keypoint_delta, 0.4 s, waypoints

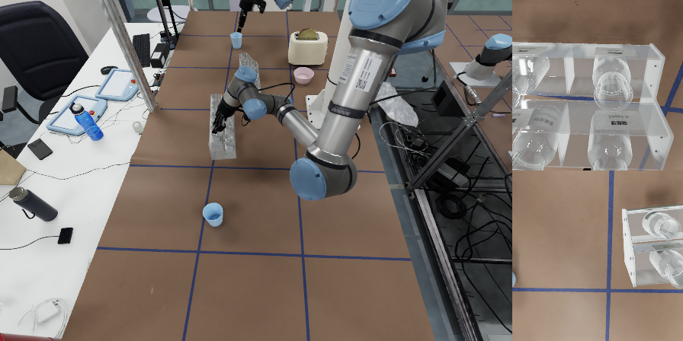R -104 748 1522, -34 94 2, -4 1 -100, 87. L -194 847 834, -50 86 -3, 7 0 -100, 39. Camera 1000, -1 82 58, 100 1 0

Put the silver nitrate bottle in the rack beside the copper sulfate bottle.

R500500500500500504500500496 L500504499501500488499500512
